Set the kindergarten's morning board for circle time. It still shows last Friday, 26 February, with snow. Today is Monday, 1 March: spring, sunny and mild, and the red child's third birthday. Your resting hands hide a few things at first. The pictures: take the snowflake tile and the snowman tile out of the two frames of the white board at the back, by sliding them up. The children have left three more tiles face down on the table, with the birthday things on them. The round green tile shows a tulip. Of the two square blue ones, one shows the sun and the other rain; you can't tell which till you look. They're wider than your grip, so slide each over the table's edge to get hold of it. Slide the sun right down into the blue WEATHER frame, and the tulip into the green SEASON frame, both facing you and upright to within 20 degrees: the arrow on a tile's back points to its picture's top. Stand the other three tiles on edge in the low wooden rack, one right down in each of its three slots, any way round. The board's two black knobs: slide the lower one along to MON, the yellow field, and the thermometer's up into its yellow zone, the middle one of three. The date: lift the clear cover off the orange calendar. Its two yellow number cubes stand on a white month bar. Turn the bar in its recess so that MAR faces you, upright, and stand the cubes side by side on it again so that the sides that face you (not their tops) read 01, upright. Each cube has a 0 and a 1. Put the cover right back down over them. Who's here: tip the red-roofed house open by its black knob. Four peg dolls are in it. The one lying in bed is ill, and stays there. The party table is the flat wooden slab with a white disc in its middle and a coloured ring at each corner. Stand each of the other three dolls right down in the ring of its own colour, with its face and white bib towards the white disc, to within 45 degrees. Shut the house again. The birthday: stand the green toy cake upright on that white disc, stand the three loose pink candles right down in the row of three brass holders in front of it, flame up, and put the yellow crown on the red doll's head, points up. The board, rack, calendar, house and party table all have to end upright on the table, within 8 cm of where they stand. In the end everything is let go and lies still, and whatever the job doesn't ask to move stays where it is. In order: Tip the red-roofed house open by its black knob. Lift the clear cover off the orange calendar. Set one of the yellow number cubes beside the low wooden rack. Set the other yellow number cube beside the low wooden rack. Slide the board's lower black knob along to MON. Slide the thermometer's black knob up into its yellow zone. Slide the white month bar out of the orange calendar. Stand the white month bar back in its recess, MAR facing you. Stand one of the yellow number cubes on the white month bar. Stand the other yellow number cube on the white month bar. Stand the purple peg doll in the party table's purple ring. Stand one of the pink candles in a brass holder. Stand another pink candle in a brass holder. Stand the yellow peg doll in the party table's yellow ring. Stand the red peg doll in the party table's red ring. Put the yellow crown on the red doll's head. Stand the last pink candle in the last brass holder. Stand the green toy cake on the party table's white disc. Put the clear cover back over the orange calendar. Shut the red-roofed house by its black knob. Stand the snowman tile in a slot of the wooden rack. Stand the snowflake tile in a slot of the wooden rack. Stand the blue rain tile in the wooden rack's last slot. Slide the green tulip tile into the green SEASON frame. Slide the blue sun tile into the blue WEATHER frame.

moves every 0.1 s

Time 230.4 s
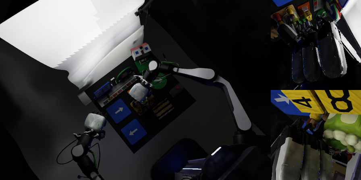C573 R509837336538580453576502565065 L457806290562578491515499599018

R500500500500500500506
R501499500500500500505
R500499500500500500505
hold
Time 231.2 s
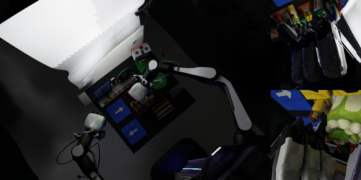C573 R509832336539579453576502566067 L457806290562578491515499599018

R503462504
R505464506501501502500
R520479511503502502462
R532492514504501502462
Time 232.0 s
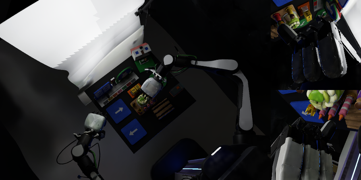C573 R526821341534584458575502566033 L457806290562578491515499599018

R532501514502502501500
R532500513502502501500
R534501513503502502500
R540501512503502502500
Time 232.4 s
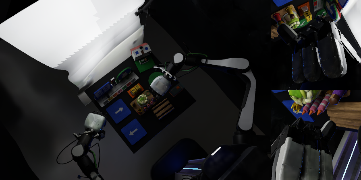C573 R537821344531587461576502565033 L457806290562578491515499599018

R533501513503502501500
R533501513503502500500
R532500512503502501500
R532500509
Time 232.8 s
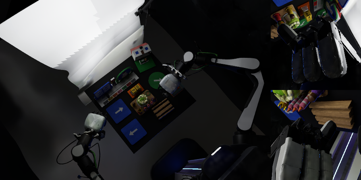C573 R548822348529589464576501565033 L457806290562578491515499599018

R528500510501502501500
R523501509502501501500
R514500505
R511499503
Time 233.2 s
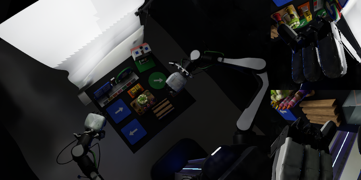C573 R556822351528590466577501564033 L457806290562578491515499599018

R510500503
R510500502501501500500
R510500503
R509500503
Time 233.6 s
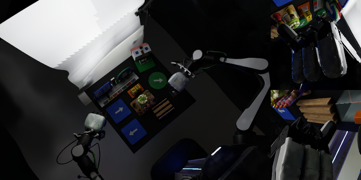C573 R559823352527590466577500564033 L457806290562578491515499599018

R509500503501500501500
R509500503
R507500501
R504500501
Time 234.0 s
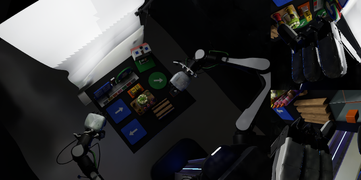C573 R561823353526591467577500564033 L457806290562578491515499599018

hold
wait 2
R500504500
R499508501
R499508500
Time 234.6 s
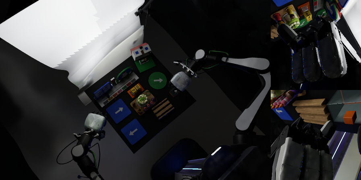C573 R562824353526591467577501564033 L457806290562578491515499599018

R498508500
R499508499
R499509500
R500509499
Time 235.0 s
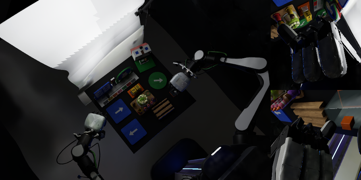C573 R561827353526591467577501564033 L457806290562578491515499599018

R499506500
R500504499
R499504500
R499503500500501500469
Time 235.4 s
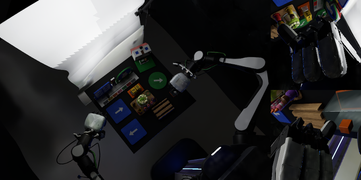C573 R561828353526591467577501564027 L457806290562578491515499599018

R499502500500501500469
R499501500500500500482
R500500500500500500491
R500500499500500500491
R500500500500500500491
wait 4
R500496499
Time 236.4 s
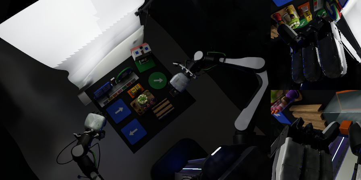C573 R561829353526591467578500563013 L457806290562578491515499599018

R501492499
R493482499500500502491
R486472500500500505491
R474472501500499508491
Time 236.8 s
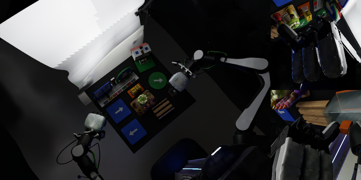C573 R558822352524591468577502564013 L457806290562578491515499599018

R469476500499499509491
R465479499499498509491
R476487498499498506491
R475488496499498504491
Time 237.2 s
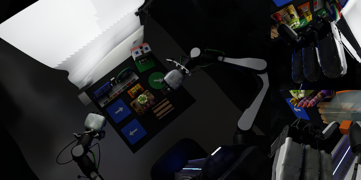C573 R548816352516593467575510565013 L457806290562578491515499599018

R470486496499498504491
R461482496499497506491
R472488495499498504491
R472490495500497503491
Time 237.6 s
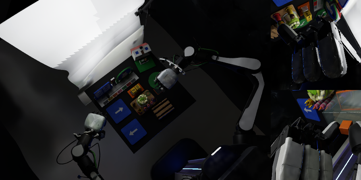C573 R537811352513593467573513567013 L457806290562578491515499599018

R468489496
R460487498500498502491
R470490495499498502491
R469493495500498500491
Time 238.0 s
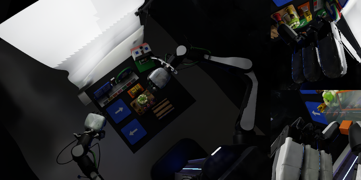C573 R526808351513593467572514568013 L457806290562578491515499599018

R466495496500499497491
R457494499501500498491
R468494494
R468498494500500498491
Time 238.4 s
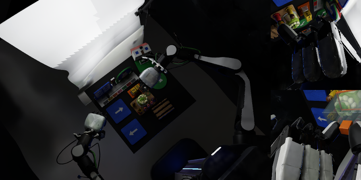C573 R515807352516593467573511567013 L457806290562578491515499599018

R468501497500501495491
R466502501501502495491
R469500497500501496491
R479499494
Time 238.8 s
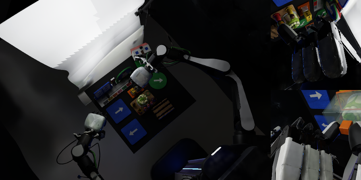C573 R505808353522592468576505565013 L457806290562578491515499599018

R485503495500501499491
R489506497500502498491
R490507500500502497491
R492506500500502497491
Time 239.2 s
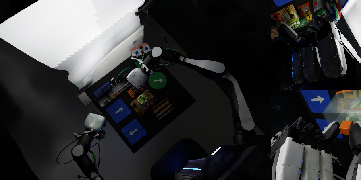C573 R502811353524592468578502563013 L457806290562578491515499599018

R492505500
R492504498499501498491
R493504498
R494504498
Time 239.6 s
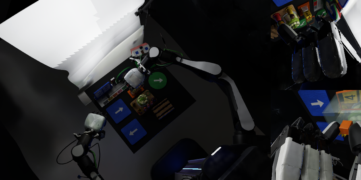C573 R500813353526591467579500561013 L457806290562578491515499599018

R496504498
R497501498
R498499499
R499498499
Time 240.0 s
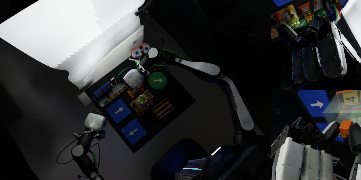C573 R499814353526591467579500562013 L457806290562578491515499599018

R499498499
R499498500
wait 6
R500501499
R499503499
R500505499
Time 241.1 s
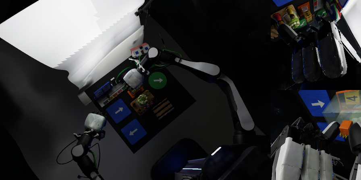C573 R499814353526591466579501562013 L457806290562578491515499599018

R500506499
R500507499
R500508500
R500509500
